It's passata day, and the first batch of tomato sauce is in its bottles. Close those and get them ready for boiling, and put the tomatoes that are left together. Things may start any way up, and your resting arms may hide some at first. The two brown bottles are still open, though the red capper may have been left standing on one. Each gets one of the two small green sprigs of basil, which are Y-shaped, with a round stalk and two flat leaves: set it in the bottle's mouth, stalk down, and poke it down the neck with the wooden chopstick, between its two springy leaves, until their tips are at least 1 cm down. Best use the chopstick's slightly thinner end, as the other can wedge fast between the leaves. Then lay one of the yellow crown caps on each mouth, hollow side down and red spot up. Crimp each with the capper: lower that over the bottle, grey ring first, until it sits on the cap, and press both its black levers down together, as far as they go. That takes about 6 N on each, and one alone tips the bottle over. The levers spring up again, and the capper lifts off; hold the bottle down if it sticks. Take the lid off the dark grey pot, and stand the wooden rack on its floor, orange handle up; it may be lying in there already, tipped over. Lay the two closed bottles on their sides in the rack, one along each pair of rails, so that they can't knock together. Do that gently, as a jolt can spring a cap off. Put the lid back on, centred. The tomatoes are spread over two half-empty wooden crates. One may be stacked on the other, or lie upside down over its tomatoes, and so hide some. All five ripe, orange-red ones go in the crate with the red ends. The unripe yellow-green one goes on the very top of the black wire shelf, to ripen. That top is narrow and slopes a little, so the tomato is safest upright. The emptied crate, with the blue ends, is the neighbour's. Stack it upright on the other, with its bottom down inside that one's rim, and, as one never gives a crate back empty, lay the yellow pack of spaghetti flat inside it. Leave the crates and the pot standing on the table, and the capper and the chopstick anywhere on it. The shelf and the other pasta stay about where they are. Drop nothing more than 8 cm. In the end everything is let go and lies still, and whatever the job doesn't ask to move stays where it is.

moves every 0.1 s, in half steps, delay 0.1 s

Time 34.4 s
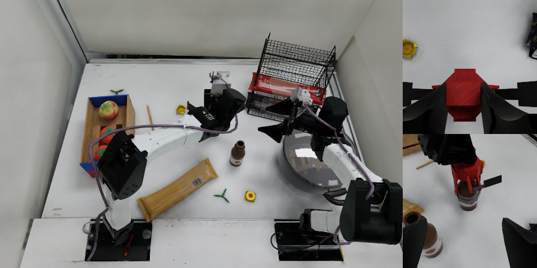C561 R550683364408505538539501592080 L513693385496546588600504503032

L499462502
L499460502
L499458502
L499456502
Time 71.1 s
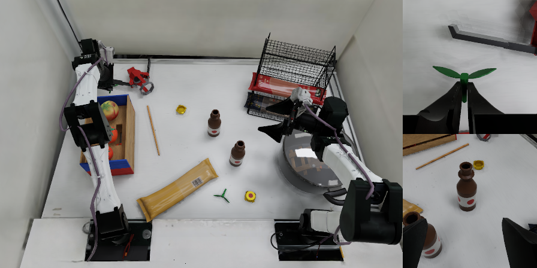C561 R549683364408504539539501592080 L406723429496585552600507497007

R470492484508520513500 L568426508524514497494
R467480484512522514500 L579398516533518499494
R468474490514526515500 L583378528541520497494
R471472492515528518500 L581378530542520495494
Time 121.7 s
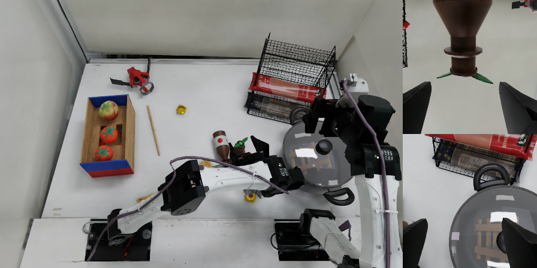C561 R581661355490544589599511506080 L534696350478553582403501474075

L504466466
L496488478497502508500
L493500485497500508500
L491506491495500507500
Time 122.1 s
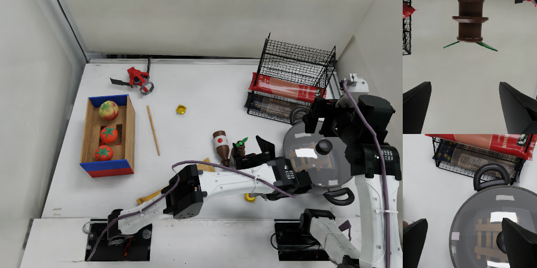C561 R581661355490544589599511506080 L535690347480553582403502475075

L496506492
L497506493
L499506492
L499506492
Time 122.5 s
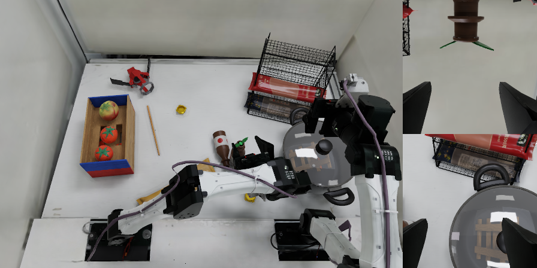C561 R581661355490544589599511506080 L535690346479553582403501475075

L499506492
L499506492
L499506492
L499506492
L499506492
L499506492
L499506492
L499506494
L498504496
L497502498
L496502499
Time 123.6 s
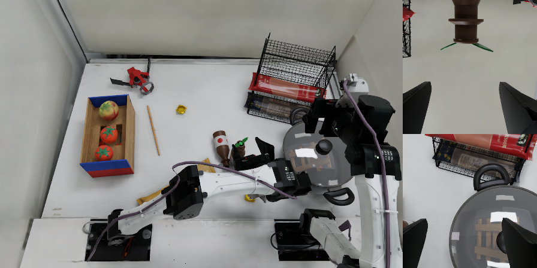C561 R581661355490544589599511506080 L535690346480554582403501475075

hold
hold
hold
hold
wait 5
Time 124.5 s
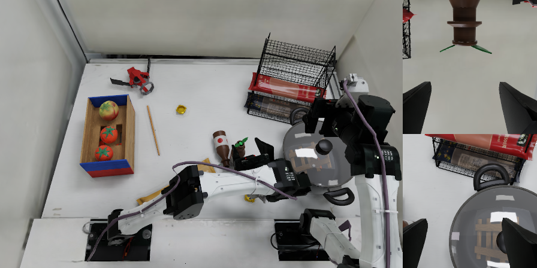C561 R581661355490544589599511506080 L535691345479554581403500475075

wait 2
L490492503501496496500
L484488506501492488500
L471476507500484476500
L460462509499478463500
L453442508501472450500
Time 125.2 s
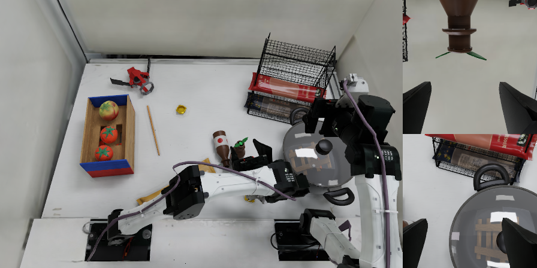C561 R581661355490544589599511506080 L533693345477555580404501473075

L449432511502470441500
L448434512503468436500
L450444512502468438500
L458452512501466435500
